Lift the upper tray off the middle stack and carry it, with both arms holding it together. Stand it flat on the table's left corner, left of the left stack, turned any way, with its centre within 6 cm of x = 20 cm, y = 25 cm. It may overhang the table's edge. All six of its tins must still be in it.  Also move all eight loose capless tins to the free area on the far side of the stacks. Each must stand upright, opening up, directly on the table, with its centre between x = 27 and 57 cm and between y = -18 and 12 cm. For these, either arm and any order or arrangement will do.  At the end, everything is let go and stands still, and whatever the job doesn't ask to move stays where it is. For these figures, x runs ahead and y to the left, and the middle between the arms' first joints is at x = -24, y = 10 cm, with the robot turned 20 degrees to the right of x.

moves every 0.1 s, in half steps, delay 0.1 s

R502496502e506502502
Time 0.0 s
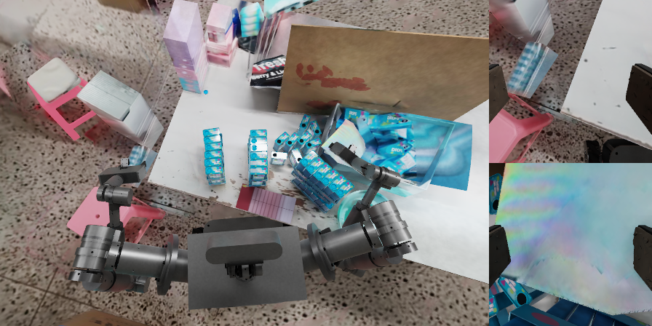C572 R602786355494584554580537452078e589776242 L381783337496582557600498510078e385776222

R501486510504496500500e521504510
R509472517508492499500e545506516
R514458523510490497500e568508526
R516446527510486497500e587508537
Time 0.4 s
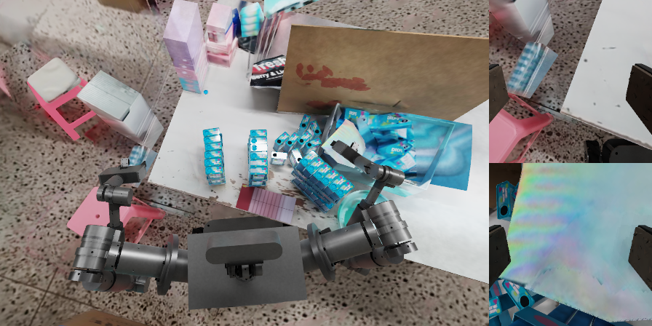C572 R604782357493582557582538457078e596777245 L381783337496582557600498509078e385776222

R518434528512482495500e604502547
R516422527515480493500e616492550
R514410523513478491500e629480559
R509404517513474489500e637466566
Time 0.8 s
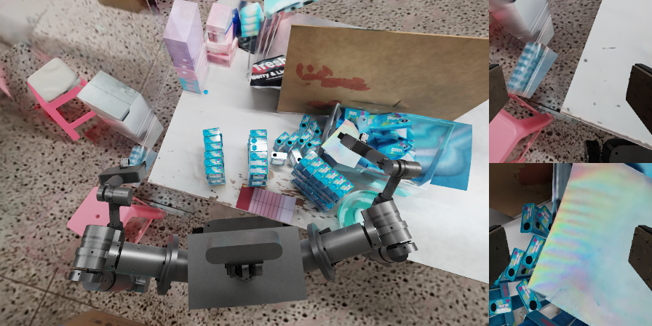C572 R608767362488576563588537471078e618776254 L381783337496582557600498509078e385776222

R503402506511472487500e637450564
R498402496507470485500e635434568
R495402486508468481500e631418567
R494408475506470478500e619406560
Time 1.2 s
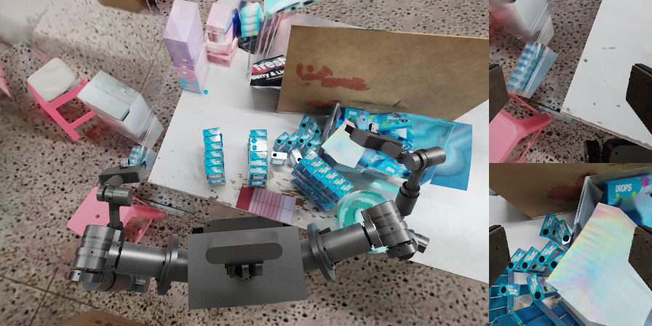C572 R608746363482573566595530493078e647764268 L381783337496582557600498509078e385776222

R491418465502470478500e610394557
R491428459498472476500e594388552
R494436455496476474500e582384549
R494446453496478476500e565388540
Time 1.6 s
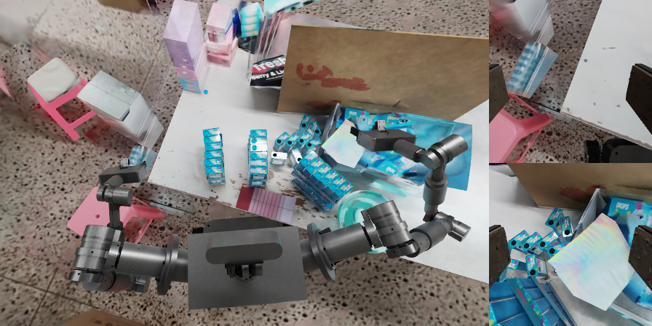C572 R607730355481576562598513514078e669743279 L381783337496582557600498509078e385776222

R496456453496480478500e550400528
R498464458496484478500e538408523
R499472466498488482500e529422518
R500482474497492486500e517444509
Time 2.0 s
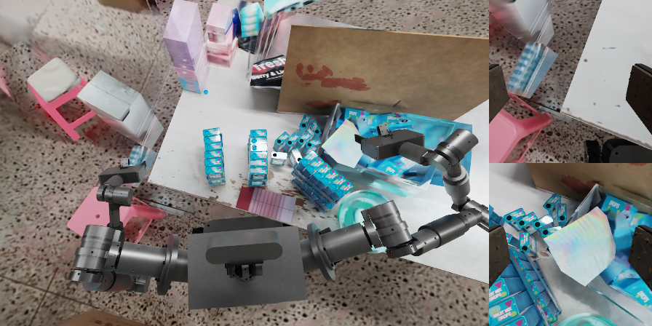C572 R606720346486581557596498527078e679723285 L381783337496582557600498509078e385776222

R501492484497496492500e509468507
R501496494e504488502
hold
hold
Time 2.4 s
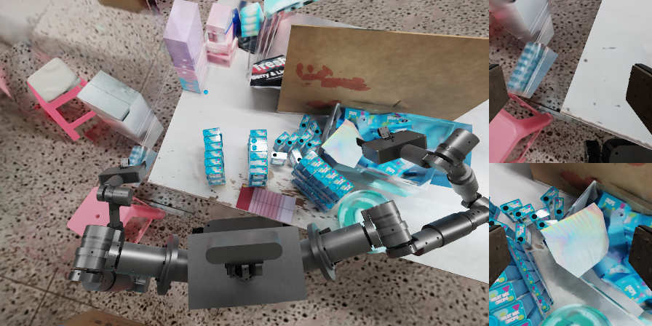C572 R606719343488582556595493530078e681715286 L381783337496582557600498509078e385776222

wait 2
R504498502e500498498
R514494505502500494500e507484493
R525488508505500484500e513462485
R535480513506498476500e520438482
R543472518505496468500e520418478
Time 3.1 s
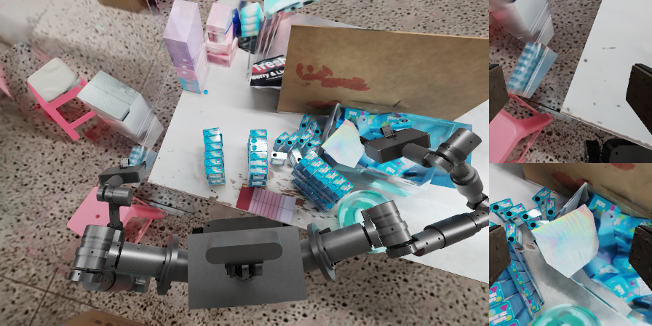C572 R610716344494581558594485530078e683709284 L381783337496582557600498509078e385776222

R546464520505494460500e518398475
R544456526506490454500e512382477
R538452529504486448500e501370484
R525448534503482444500e486360497
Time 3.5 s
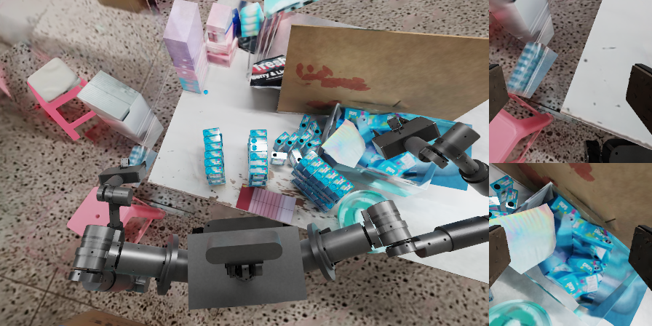C572 R619708349515577562583456535078e686687280 L381783337496582557600498509078e385776222

R505450541499474440500e471354512
R482456547493468435500e451350532
R459472553490462433500e431356554
R431490558486454433500e413370575
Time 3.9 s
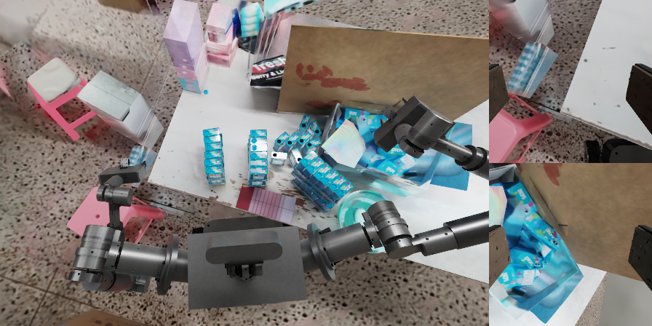C572 R618698358535566567545426550078e678657284 L381783337496582557600498509078e385776222

R405514558479448434500e396390596
R381542552475444438500e382416614
R364576541471440441500e373448626
R351604524466434447500e368482631
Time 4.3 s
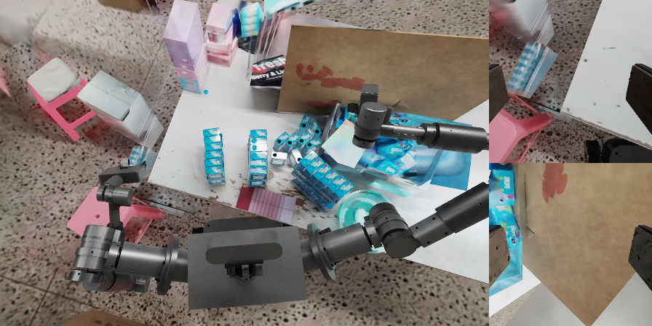C572 R597702370537559572483428567078e656637305 L381783337496582557600498509078e385776222

R343632501464432453500e368516633
R340652474461432461500e364546631
R344662445459434468500e374574618
R346664417458434476500e379596604
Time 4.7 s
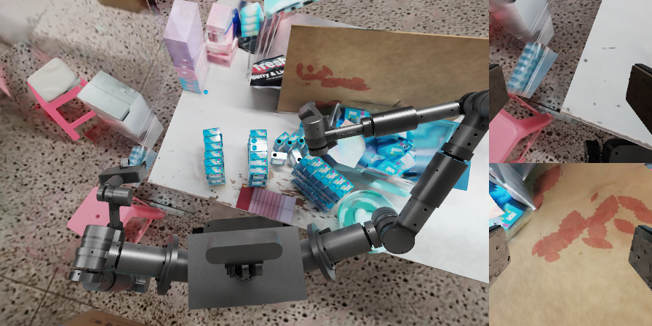C572 R563730369520569570429461559078e628641332 L381783337496582557600498509078e385776222

R356658394459436483500e390614589
R370642379461442489500e402622570
R383622368462448495500e414622549
R397600365466454501500e427618534
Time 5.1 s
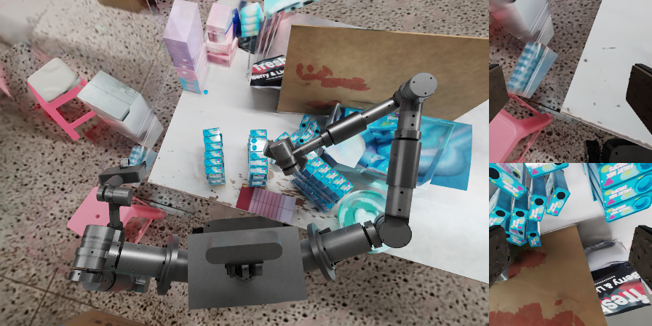C572 R533762346501586551405484528078e605664349 L381783337496582557600498509078e385776222

R409580370470460503500e438610521
R426560383474468504500e447596510
R442540405480474504500e462576503
R460526428484482505500e474556500
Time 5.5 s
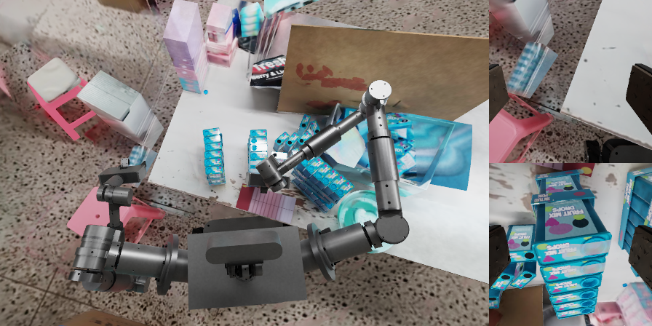C572 R515777320487594531401485503078e593685354 L381783337496582557600498509078e385776222

R477512460492490503500e488530499
R493504485e494512499
hold
hold
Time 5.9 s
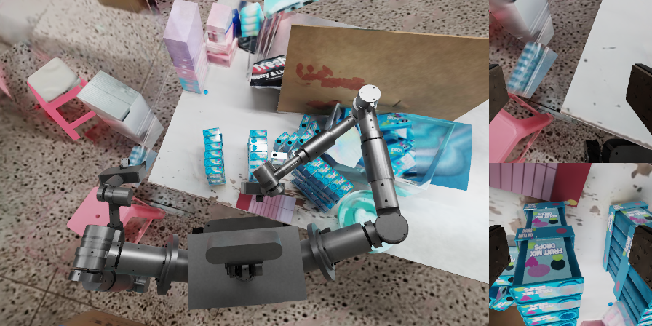C572 R510779313483596524401483498078e590692354 L381783337496582557600498509078e385776222

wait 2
L501480506
L503460512
L507440535502508500500
L510426551502512500500
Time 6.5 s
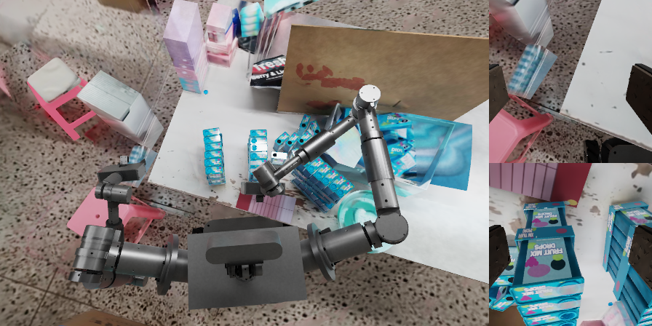C572 R510779313483596524401483498078e590692354 L382778339497582556600498508078e382777232

L513422565502520500500
L514426571502528500500
L514428573502530500500
L516430576502530500500
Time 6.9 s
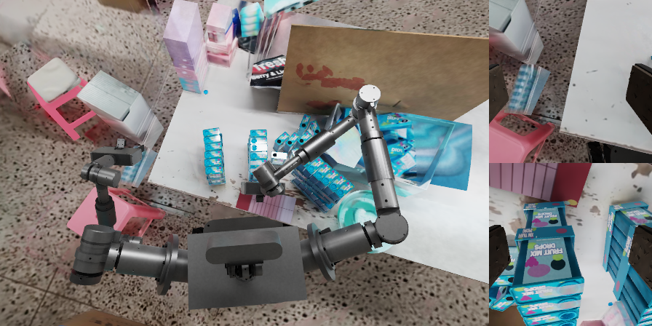C572 R510779313483596524401483498078e590692354 L384763352507582557600498491078e373776260

L516432578502528500500
L516436574502528500500
L514440575502528500500
L516438578502528500500
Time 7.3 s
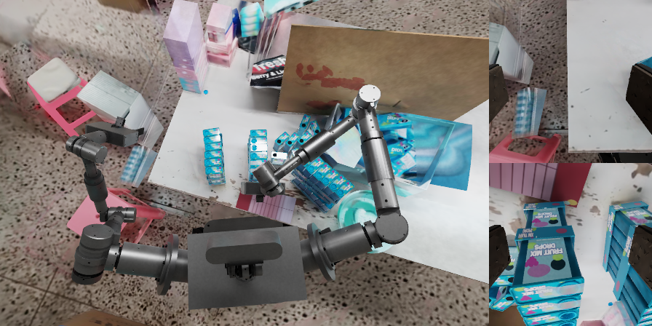C572 R510779313483596524401483498078e590692354 L387750368518582554595498470078e367767284

L516438576502528500500
L516438578500528500500
L508464545500516498500
L503488510
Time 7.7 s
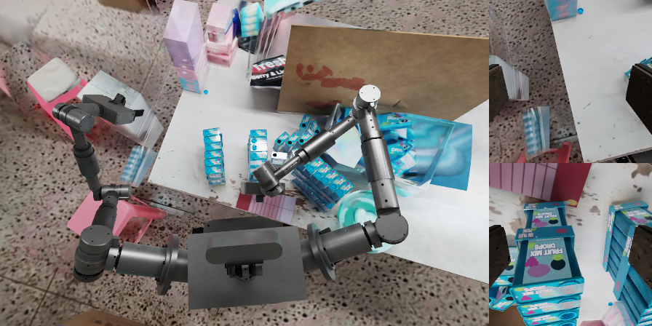C572 R510779313483596524401483498078e590692354 L390738383528582549588499452078e365755301

hold
hold
L514504505498502500500e502498504
L555510517494508496500e509492513
L608518527489516491500e520486526
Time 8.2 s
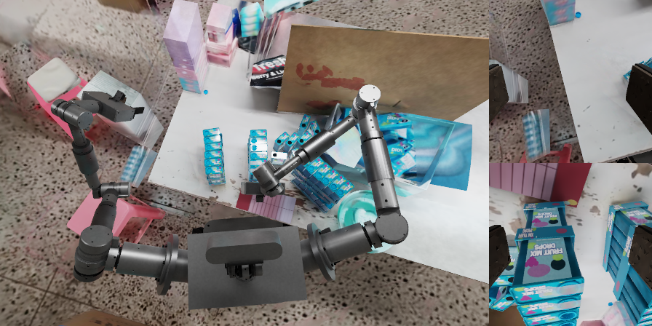C572 R510779313483596524401483498078e590692354 L393738384531582548586497450078e365753304

L654530531483522487500e529478537
L692540526475524484500e536472545
L718552510467522483500e546464552
L729562493461520485500e552458555
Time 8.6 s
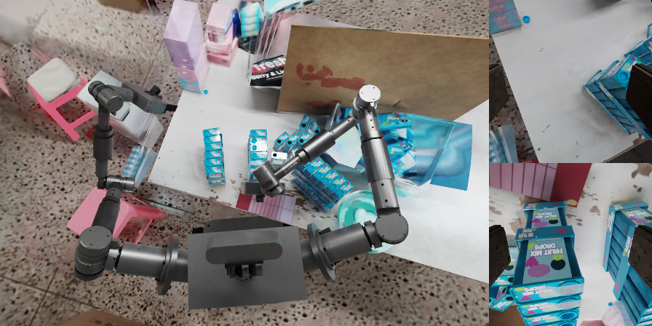C572 R510779313483596524401483498078e590692354 L428746390546584529577479439078e372748312

L725570477457514486500e558452555
L710578466453504492500e562448551
L686578462452494496500e566444548
L655582469456486502500e567442544
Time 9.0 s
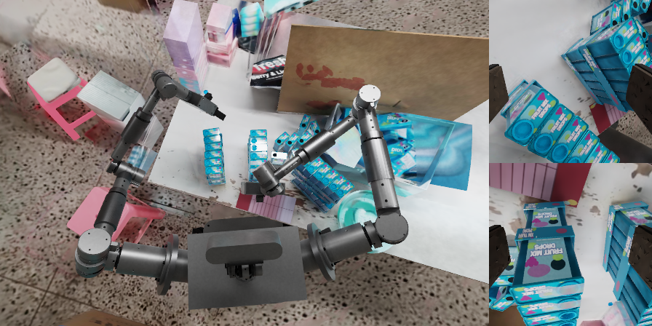C572 R510779313483596524401483498078e590692354 L475762384554584496570452447078e384738323

L626580483459478505500e567440538
L596574500465470507500e564444529
L571560518471466510500e562446523
L550548530479466508500e555452519
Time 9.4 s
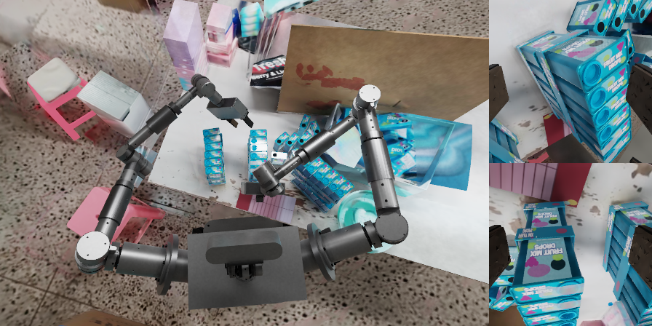C572 R510779313483596524401483498078e590692354 L500779382554582482580444478078e397727330

L533534537487470507500e543462512
L519522532494478505500e534472507
L510512521496486504500e520484504
L503504508e510494501
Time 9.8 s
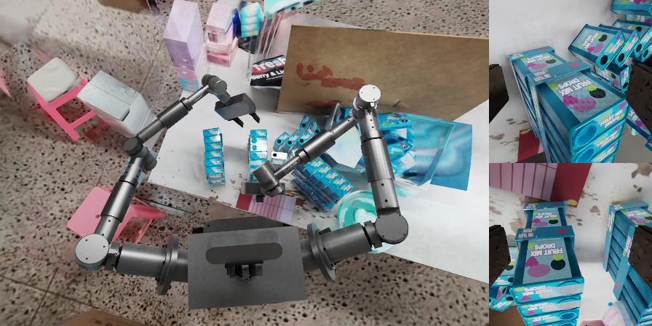C572 R510779313483596524401483498078e590692354 L506786389553583485584446500078e405719332

hold
hold
hold
hold
R502512502500500504460 L504508498500500500460
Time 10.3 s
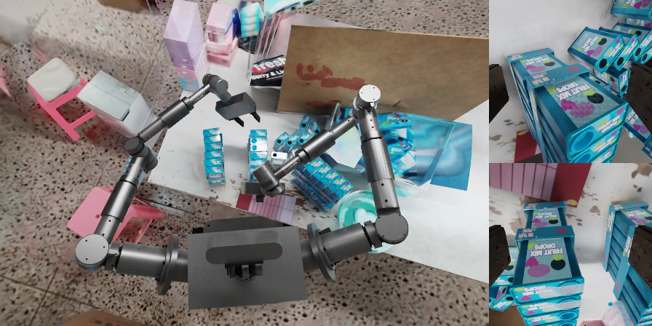C572 R510779313483596524401483498078e590692354 L506786389553584485585447501078e407719332

R504524504499500506460 L508518497500500500460
R505526506499500508469 L510520497500502500462
R505526506499502508486 L508520497500502500478
R505526506499502508494 L508518497500500500492
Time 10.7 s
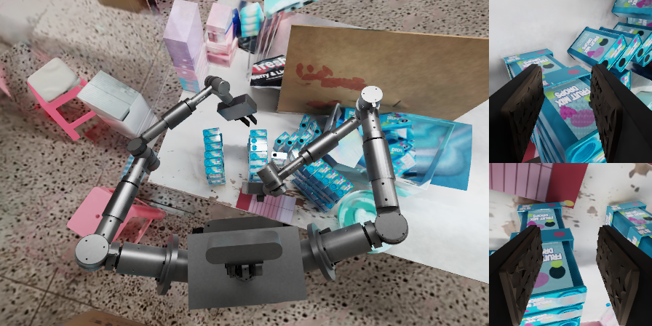C572 R510783314478595524402478497033e594694354 L508789389553583485584447501027e409720332

R505524506501500508500 L508518497
R505524506501500508500 L508518495
R505526506499500508500 L508520497
R507526507499500508500 L508520497
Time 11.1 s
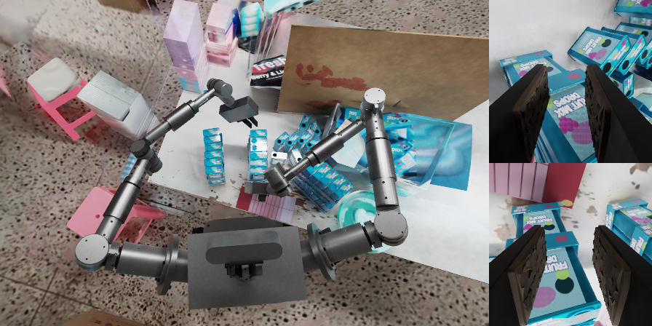C572 R511789315472593525404472497029e600698354 L510793388553583485584446501022e411721331

R505526506499500508500 L510520497
R507528507499502508500 L510520497498502500500
R508524505501502506500 L508518497
R506522504501500506500 L508518497
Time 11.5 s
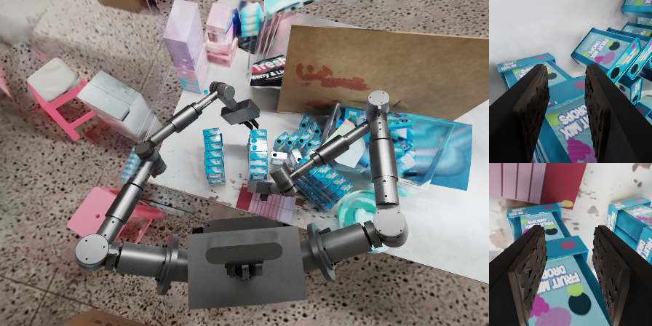C572 R512794317467591525406467498029e606701353 L511798388553584484585447502022e415722330

R503524506499500508500 L508518497
R505528506499500508500 L510520495
R508528505499500508500 L510520497
R508526505499500508500 L510518497
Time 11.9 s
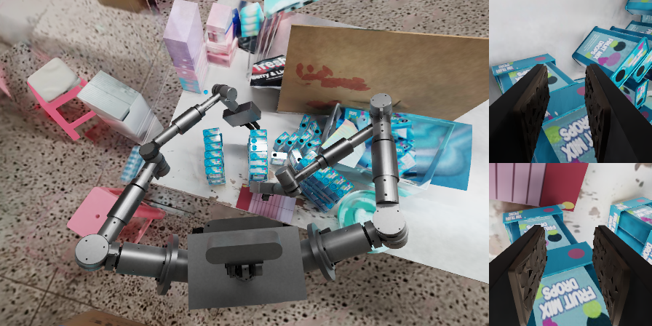C572 R513800318462589525408461497029e611705352 L513802387553583484585447501022e418723329

R505522506501500508500 L508516497
R503518512 L505516488
R500516518 L502514480
R500508520 L500508480
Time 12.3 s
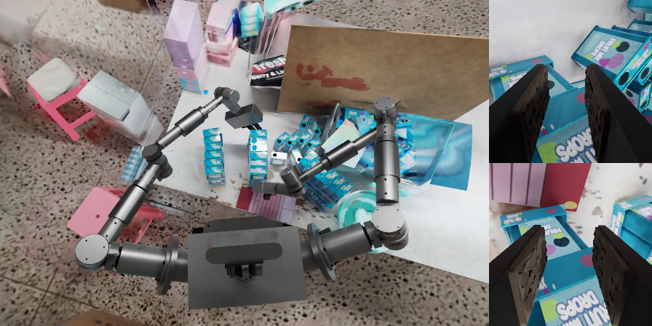C572 R514804320458587525410457497029e616707350 L515805386553583484584446501022e419724328

R500502518 L500504482
R500500518 L497502484
R500500520 L498500482
R501498514 L499500486
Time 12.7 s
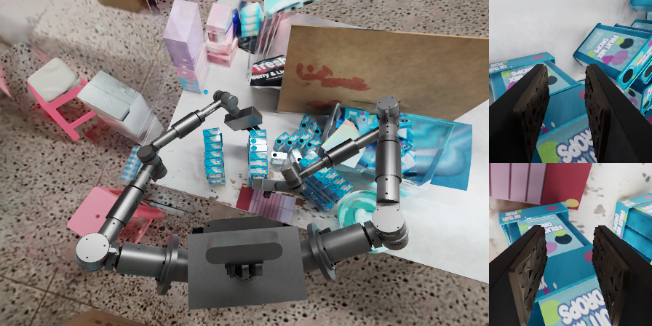C572 R514805321457588523410457498029e618706350 L514805384553584486584446502022e414727328

R501496510 L499498492
R501490510 L501490492
R501482510 L501482492
R491456509 L491456491
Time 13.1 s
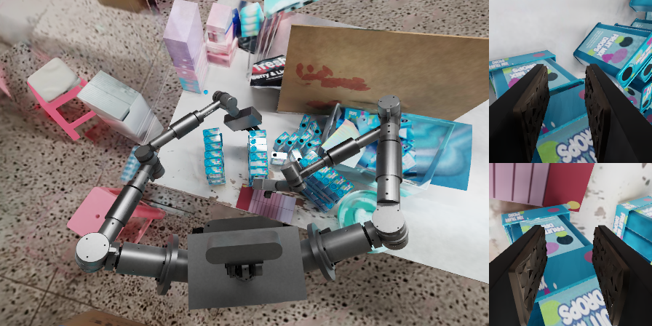C572 R515804321458588522410457497029e618704351 L514804384553584487585447502022e411727329

R481432508 L481434490498502502500
R463428507502498500500 L457432490498498502500
R450430504 L441432487
R438430501504498500500 L427436486498498500500
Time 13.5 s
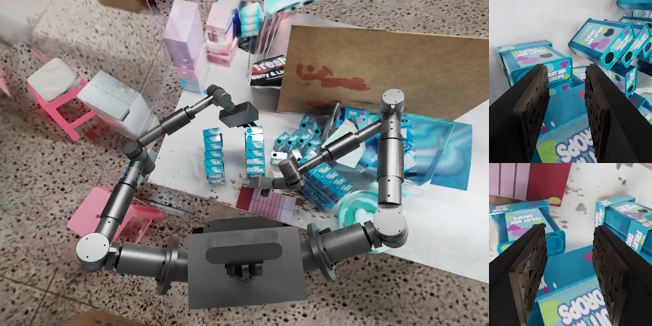C572 R509791320458588521410458496029e613697352 L508790383553584487585447503022e401723331

R432432500502496500500 L421438485498496500500
R432434500502496500500 L419440483498496500500
R432434498504496500500 L419438483500496500500
R460462503 L455466488
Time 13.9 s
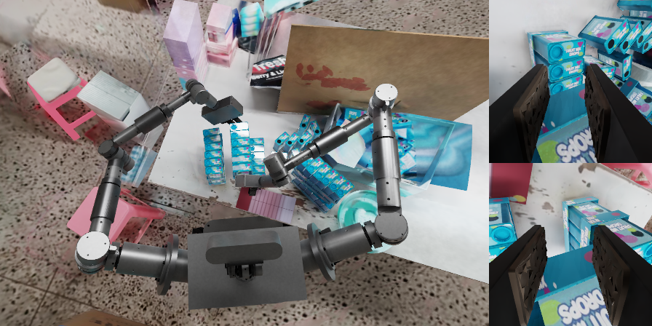C572 R495777317457588519410458492029e602691354 L491776380553584489585447507022e383721331

R489488509 L488494495
R501498510 L501500492
R499498510 L503500492
R499498510 L503500492
R499500510 L501500492
R499498510 L501502492
R499498510 L503500492
R489498509 L491500491
R479498508 L477500490
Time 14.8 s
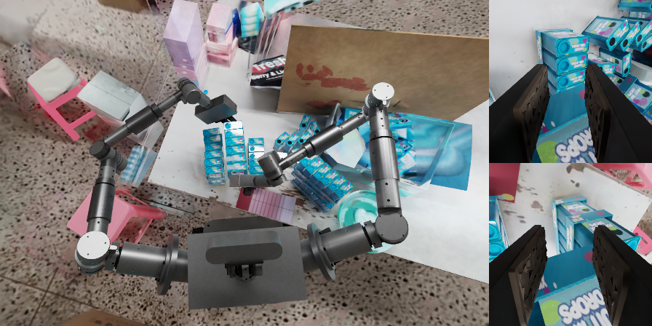C572 R492774317457588519410458491029e597689354 L487773380553584490585447507022e377720330

R475498506 L473502490498500500500
R476498504502500500500 L473502490
R475498506 L473502490
R475498506502498500500 L473500490498500500500
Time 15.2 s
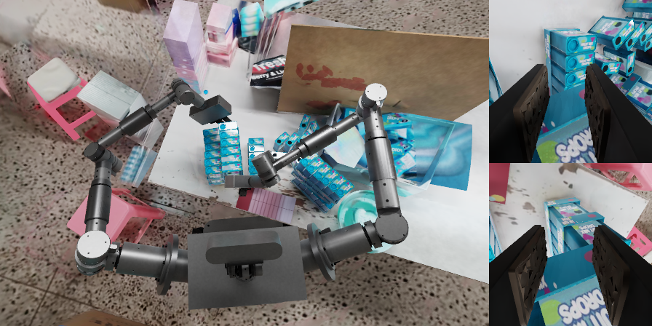C572 R487774316457588519410458490029e592690354 L481773379554584490584447509022e372720328

R476498504 L475500490
R476500504 L475502490500500500500
R475500506 L473502488
R475498506502500500500 L473502488498500500500
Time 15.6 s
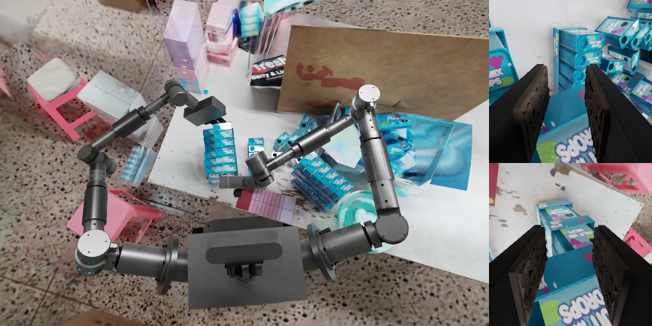C572 R482774315457588518410458489029e588691353 L476773378554584491584447509022e367721326

R475498506 L473502490
R475498506502498500500 L473500490498500500500
R476498504 L473500490
R476498504 L475502490498500500500
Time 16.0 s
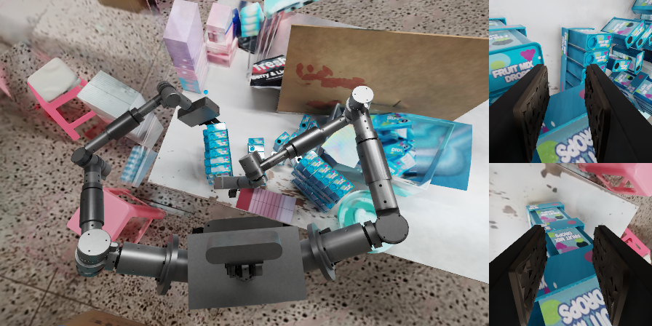C572 R477774315456588517410458488029e584692353 L469773377554584492584447511022e362721323

R475498506 L475502488
R475498506502500500500 L473500490500500500500
R475498506 L473500490
R475498506502498500500 L475502490498500500500
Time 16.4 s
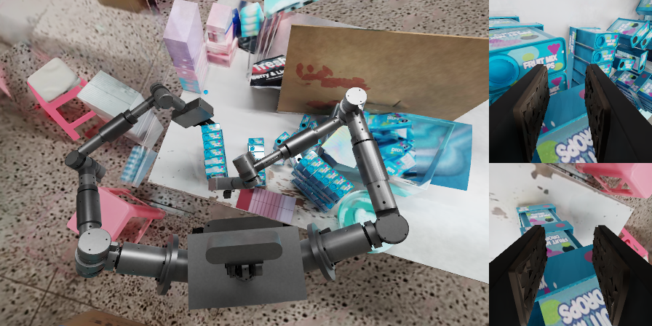C572 R472774314456588517410458487029e579693352 L464773376554584492584447512022e357721321

R476498504 L475502490
R476500504 L473502488498500500500
R476500504 L473502488500498500500
R475498506502500502500 L473500490
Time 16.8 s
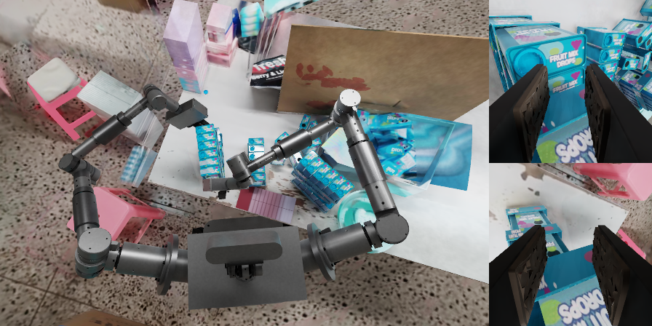C572 R467774313456588516410458486029e575693351 L458773375554584493584447513022e353721318

R475498506502498502500 L473500490
R473498506 L473502490
R474498504 L473502490498500498500
R474498504 L473500490
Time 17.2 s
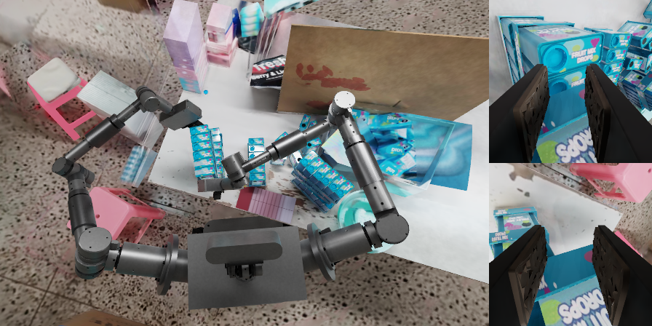C572 R462774312455588516411457484029e571694350 L452773375554584494584447514022e348721315

R473498506502500500500 L473500488498500500500
R475498506 L475502490
R478498504502498500500 L475502490498500500500
R476498504 L475500488
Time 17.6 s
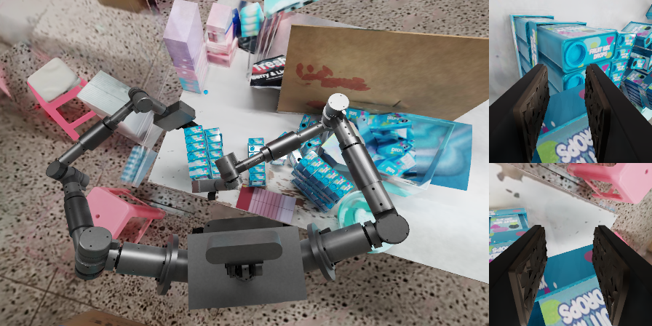C572 R457774311455588515411458484029e567695348 L446773374554584494583447515022e344721312

R475500506 L475500490500500500500
R474500504 L473502490
R474498504502498500500 L473502490498498500500
R476498504 L473502490
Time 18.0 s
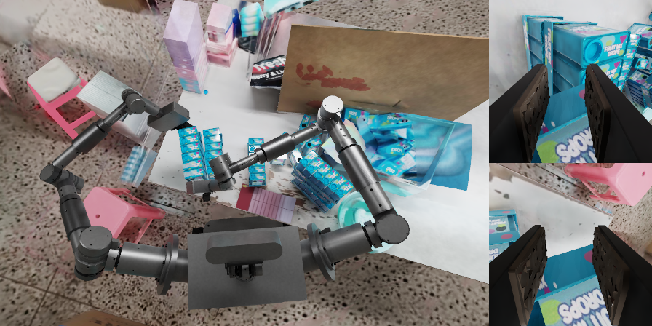C572 R451774311455588514411458482029e563696346 L440773373554584495583447516022e340720308

R475498506 L473502490
R475502506 L475504488
R476506504502498500500 L475506488498500500500
R476506504 L475508490
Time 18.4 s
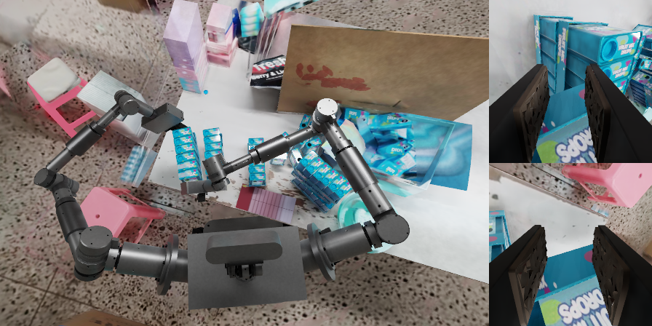C572 R446774310455588514411458481029e559697345 L434774372554584496583447517022e337720305

R475506506 L475510490498498500500
R477506506 L477510490
R480510504504498500500 L479514490
R479514506 L481516490
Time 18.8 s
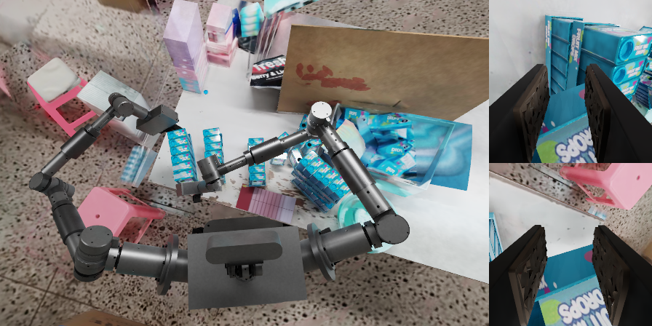C572 R442776309455588513412458480029e555698342 L429776371554584496583447519022e334720301

R479516506 L481518490
R482518504 L481520490500500500500
R482518504 L481520488
R479516506502498500500 L481518490498500500500
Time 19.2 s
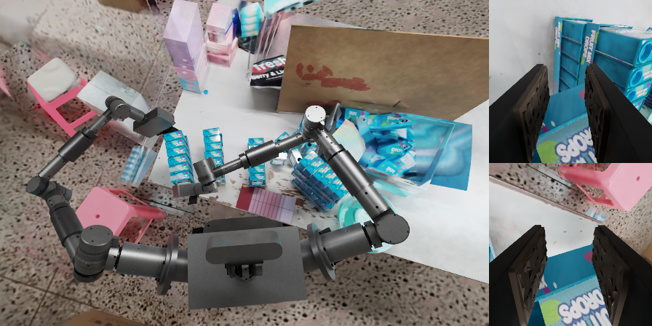C572 R438780308455588514412458479029e552700340 L425779370554584497583447519022e332720298

R483514507 L483516491
R487518507 L487520491
R487522507 L487524491498500498500
R485524507 L487524491
